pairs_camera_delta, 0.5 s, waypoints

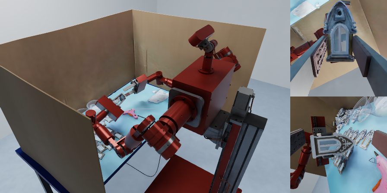R -139 -24 1389, -80 47 -38, -16 44 89, 94. L -154 8 1342, 47 -49 74, -77 -64 7, 34. Camera 924, 0 -83 -56

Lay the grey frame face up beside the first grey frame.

R: position x=+4 y=-3 z=-10 rotation rx=-3.3 ry=-3.0 rz=+3.8 | L: position x=+5 y=-16 z=-1 rotation rx=+5.1 ry=+1.8 rz=-8.9 grip=-11
